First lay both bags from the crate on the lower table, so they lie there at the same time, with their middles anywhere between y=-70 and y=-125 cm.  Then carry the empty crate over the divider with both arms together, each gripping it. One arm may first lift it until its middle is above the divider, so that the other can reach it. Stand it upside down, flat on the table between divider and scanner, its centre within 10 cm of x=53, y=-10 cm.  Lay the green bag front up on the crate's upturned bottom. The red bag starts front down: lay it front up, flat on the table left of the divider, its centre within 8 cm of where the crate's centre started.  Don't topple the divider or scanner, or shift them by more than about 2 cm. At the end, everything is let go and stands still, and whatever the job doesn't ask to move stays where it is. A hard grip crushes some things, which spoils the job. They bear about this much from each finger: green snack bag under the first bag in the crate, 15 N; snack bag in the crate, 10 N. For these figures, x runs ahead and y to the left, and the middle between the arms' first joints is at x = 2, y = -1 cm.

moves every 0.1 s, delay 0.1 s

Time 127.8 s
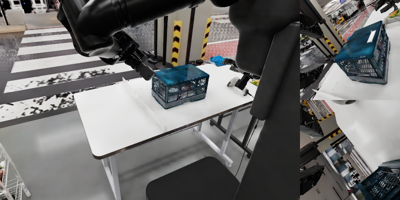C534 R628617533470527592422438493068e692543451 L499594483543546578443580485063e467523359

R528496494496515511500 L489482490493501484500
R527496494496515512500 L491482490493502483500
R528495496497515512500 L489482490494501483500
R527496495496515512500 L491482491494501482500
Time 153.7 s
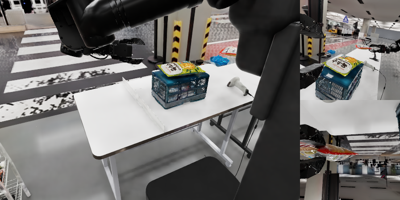C534 R647602542453522586490402519028e707528433 L493577473571526566495595468063e467524369

R439477497500482500500
R439479493500482501500
R439482488499482501500
R440486483498482500500
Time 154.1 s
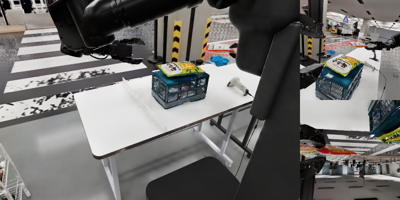C534 R622595539433523571485403518028e706524442 L493577473571526566495595468063e467524369

R440486481499482500500
R440489477498482500500
R440490475497482500500
R440489475498482501500
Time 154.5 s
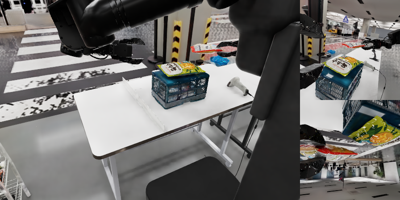C534 R595591527416527547479404517027e703526451 L493577473571526566495595468063e467524369

R440488476498483501500
R440489477498484501500
R440488477498483501500
R440488477498483501500
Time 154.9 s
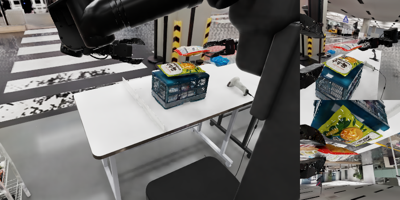C534 R574589517408529526475405516027e696534456 L493577473571526566495595468063e467524369

R441487479498483501500
R440488478498483501500
R440488478498484501500
R448489481498486501500
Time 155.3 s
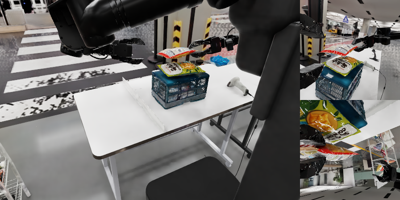C534 R548586505405530499470405513027e680545464 L493577473571526566495595468063e467524369

R456490484498488501500
R468493490499491501500
R476493492499493501500
R488497497499497500500
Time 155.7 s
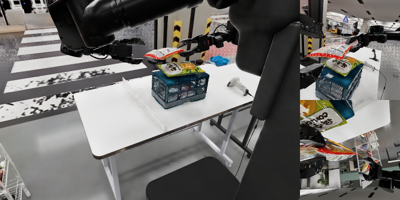C534 R537584500405530488469406511027e670549469 L493577473571526566495595468063e467524369

R495497499
hold
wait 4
R502498499503497500500 L507508508503499497500
R505497498507494500500 L514516515506499494500
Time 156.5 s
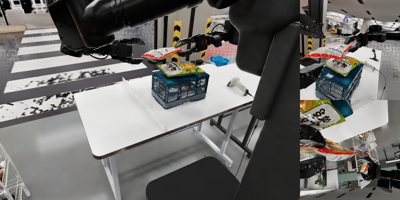C534 R536583499406530485469405508027e667549471 L495578475571522567497596472063e468527372

R507496500508493500500 L519522516506500492500
R508497501508494499500 L516521518506499492500
R508497500508494499500 L515518518505499493500
R508496499508493499500 L515515517505499494500
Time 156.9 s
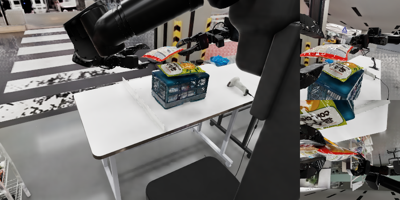C534 R539582498408533479468406494027e667547474 L503585482573507568508598481063e473535380

R504497500505496499500 L514510516503499497500
R502499503 L516507515
R501501501 L515503515
L518501515
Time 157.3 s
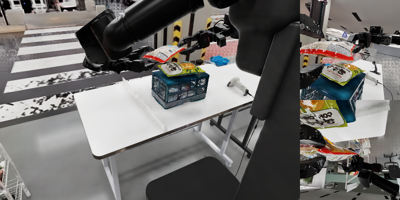C534 R540581498408534478468406491027e667545475 L509588489572506569509598482063e476539385

L516500513
L513501511
L509501508
L507501506
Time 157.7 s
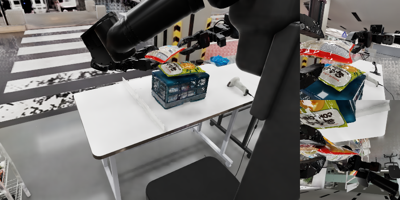C534 R540581499408534478467406490027e667545475 L513588493572506569509598482063e478540387

L503500503
L502500501
hold
hold
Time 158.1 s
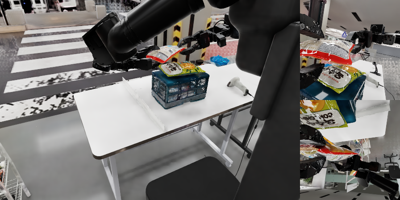C534 R540582499408534479467406490027e667545475 L514588494572505569510598482063e478541388

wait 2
L500500500500500500495
L500500500499500500495
L500501500499500500495
L500500500500500500495
L500500500500500500495
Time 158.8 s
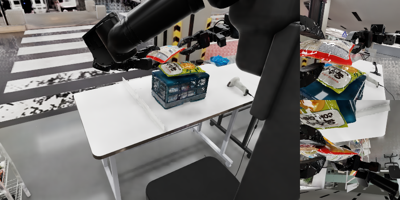C534 R540582499408534479467406490027e667545475 L514588494572506569510598482058e478541388

L500500500500500500495
L500500500500500500495
L500500500500500500495
L500500500500500500495
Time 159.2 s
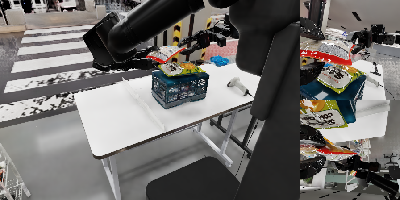C534 R540582499408534479467406490027e667545475 L514588494572506569510598482052e478541388

L500500500500500500495
L500500500500500500495
L500500500500500500495
L500500500500500500495
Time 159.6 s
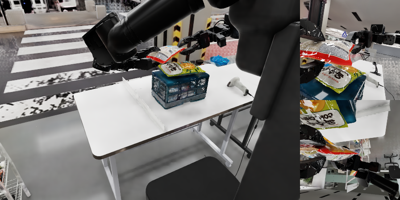C534 R540582499408534479467406490027e667545475 L514588494572506569510598482048e478541388

L500500500500500500495
L500500500500500500508
hold
hold
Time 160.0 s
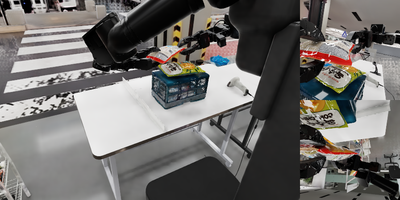C534 R540582499408534479467406490027e667545475 L514588494572506569509598482047e478541388

hold
hold
R501499500500500500534 L500500500500500500506
R501499500500500500534 L500500500
R502500500500500500526 L499499499
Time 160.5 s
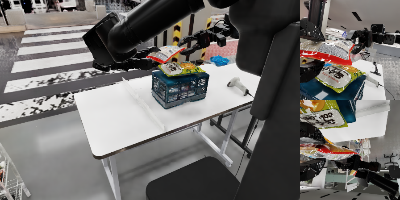C534 R540581499408534478468406490051e668545475 L514588494572506569509598482047e478541388

R502500501500500500510 L498499498
R515495504 L491499491500501501500
R528490507 L483498485
R535489510 L477499486499503505500
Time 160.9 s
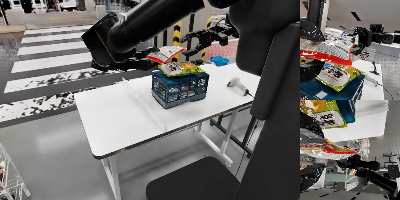C534 R546579500408533478468406491060e671542475 L512588490573506568509598482046e477539388

R534489508 L477499488498506509500
R537488508 L477497491498508513500
R540487509 L476497492497510516500
R537488509 L476497493497511516500
